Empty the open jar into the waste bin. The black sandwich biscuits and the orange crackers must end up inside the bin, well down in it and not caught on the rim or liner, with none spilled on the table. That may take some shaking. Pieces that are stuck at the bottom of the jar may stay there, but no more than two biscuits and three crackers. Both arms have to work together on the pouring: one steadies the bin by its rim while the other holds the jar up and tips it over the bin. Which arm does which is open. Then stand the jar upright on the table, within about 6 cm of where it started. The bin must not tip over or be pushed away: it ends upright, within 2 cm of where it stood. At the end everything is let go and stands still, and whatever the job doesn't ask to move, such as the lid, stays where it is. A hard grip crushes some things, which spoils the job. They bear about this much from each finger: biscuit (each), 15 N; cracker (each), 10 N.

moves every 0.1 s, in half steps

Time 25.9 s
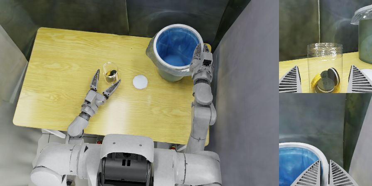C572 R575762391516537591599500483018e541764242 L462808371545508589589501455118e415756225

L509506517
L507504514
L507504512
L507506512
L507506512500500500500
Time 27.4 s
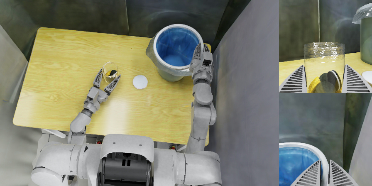C572 R575762391516537591599500483018e541764242 L464809376545508589589500455091e416758229

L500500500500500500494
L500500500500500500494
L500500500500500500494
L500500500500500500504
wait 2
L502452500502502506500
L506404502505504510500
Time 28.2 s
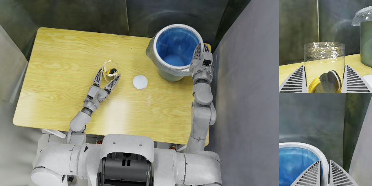C572 R575762391516537591599500483018e541764242 L465802376545507589589503454091e416757227

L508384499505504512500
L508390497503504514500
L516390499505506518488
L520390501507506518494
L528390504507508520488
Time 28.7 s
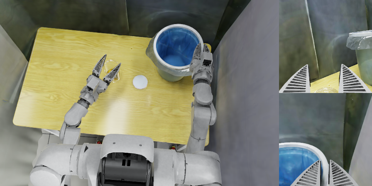C572 R575762391516537591599500483018e541764242 L469773377548508587585517451072e412752220

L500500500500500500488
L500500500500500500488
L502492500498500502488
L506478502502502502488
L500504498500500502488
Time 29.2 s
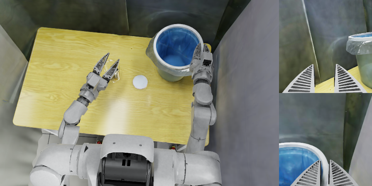C572 R575762391516537591599500483018e541764242 L470770378549508587585519451046e410752220

L500504498500500502488
L500502498500500500488
L500502498500500500488
L500502498500500500488
L500502498498500500488
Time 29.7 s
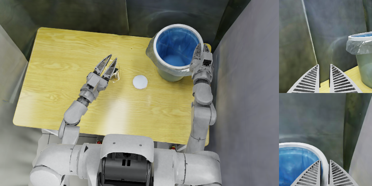C572 R575762391516537591599500483018e541764242 L470770378549508587585519451020e410752220

L500502500500500500488
L500500500500500500490
L500500500500500500493
L500498500500500500495
hold
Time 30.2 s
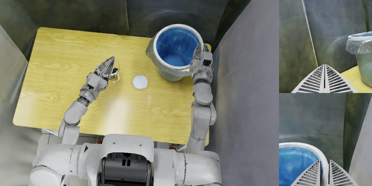C572 R575762391516537591599500483018e541764242 L470770378549508587585519451000e410751219

hold
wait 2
L482512477496498496540
L465522456494496494540
L469520456494498494540
L471528456493498492540
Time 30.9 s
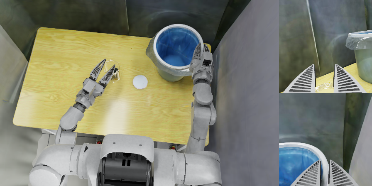C572 R575762391516537591599500483018e541764242 L464774371547510587586514452053e410747213

L467536454493496492540
L471538462494496494540
L476546468494496494540
L476556468493496492530
L478550474494496494515
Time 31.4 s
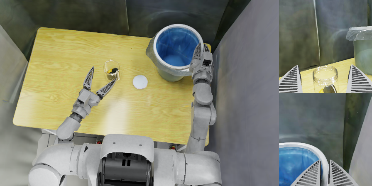C572 R575762391516537591599500483018e541764242 L458784362545513588588507454117e411744208

L483554481496498494505
L487556485498498494500
L487552491498498496500
L494526498
L500520502500500496500
